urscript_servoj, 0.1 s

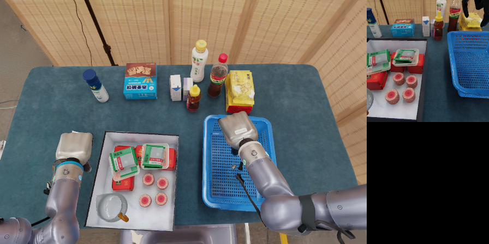R joints 83 -47 5 -134 9 66 -53, 402 -199 219, -4 17 -98, 98 21 0, 70, tips -22 81 126, -36 138 136, -34 80 85, -48 80 71, -62 79 58. L joints -91 -59 6 -127 -17 72 44, 412 234 180, -1 4 -100, 100 -2 -1, 69, tips -6 80 131, 8 138 143, 19 78 94, 34 77 79, 51 79 68. Camera 199 -22 831, 41 -7 -91, -12 -99 2
servoj([1.4494, -0.8210, 0.0832, -2.3455, 0.1650, 1.1570, -0.9195]) # right
rq_move(82) # right
set_thumb([-0.022, 0.081, 0.126]) # right
set_index([-0.036, 0.138, 0.136]) # right
set_middle([-0.034, 0.080, 0.085]) # right
set_ring([-0.048, 0.080, 0.071]) # right
set_little([-0.062, 0.079, 0.058]) # right
servoj([-1.5891, -1.0312, 0.1033, -2.2172, -0.3003, 1.2514, 0.7744]) # left
rq_move(82) # left
set_thumb([-0.006, 0.080, 0.131]) # left
set_index([0.008, 0.138, 0.143]) # left
set_middle([0.019, 0.078, 0.094]) # left
set_ring([0.034, 0.077, 0.079]) # left
set_little([0.051, 0.079, 0.068]) # left

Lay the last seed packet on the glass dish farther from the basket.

rq_move(69) # right
servoj([-1.4408, -0.8467, 0.1520, -2.2450, -0.0704, 1.0830, 0.7317]) # left
rq_move(66) # left
set_index([0.008, 0.137, 0.143]) # left
